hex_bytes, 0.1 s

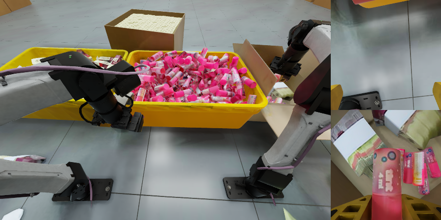R 524 381 516, 28 93 26, 75 -4 -66, 28. L -147 383 247, 3 99 16, 99 0 -17, 94. Camera 566, 0 77 64, 100 0 0

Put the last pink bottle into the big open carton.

7E88098B6800800800C6C80080080080080080000A
